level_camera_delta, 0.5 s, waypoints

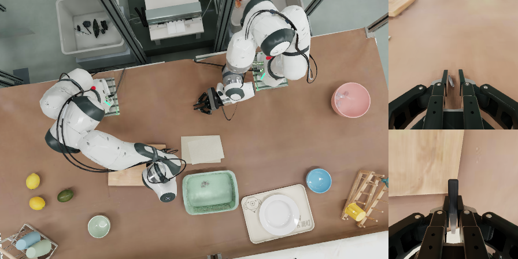R -170 1316 -23, -15 82 56, -13 -58 81, 12. L 8 1360 236, -85 49 -18, -21 0 98, 19. Camera 1380, 0 100 8, 100 0 0

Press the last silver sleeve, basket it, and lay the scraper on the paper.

R500500500500500500488 L501505497500499500499
